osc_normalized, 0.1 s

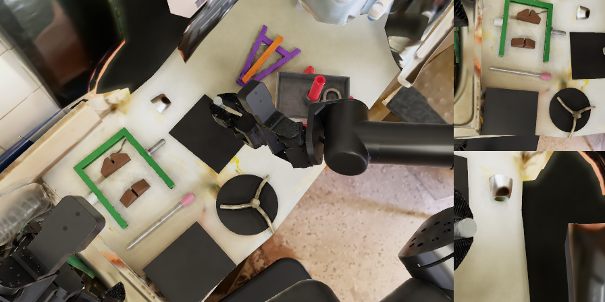R 501 -220 87, 82 16 -54, 20 -98 1, 18. L 309 133 337, 12 -31 -94, -97 -23 -5, 105. Camera 146 6 1040, 25 -18 -95, -57 -82 0

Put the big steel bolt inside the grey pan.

[-0.003, -0.024, 0.036, -0.051, 0.075, 0.055, 1.00, 0.000, 0.000, 0.000, 0.000, 0.000, 0.000, -1.00]
